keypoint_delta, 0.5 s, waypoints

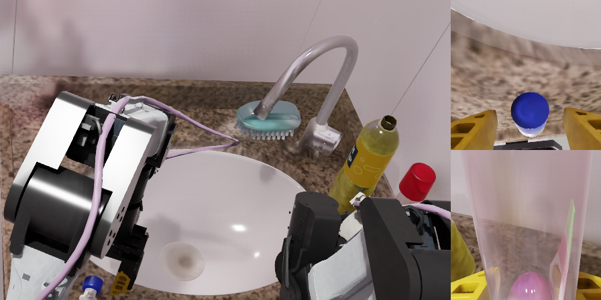R 428 773 596, 82 21 54, 55 -2 -83, 40. L 28 832 504, -9 92 -38, 98 2 -18, 50. Camera 856, 18 72 67, 97 -25 0

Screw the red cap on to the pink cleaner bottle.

R500498500507503488490503515 L498503502504501507512503501
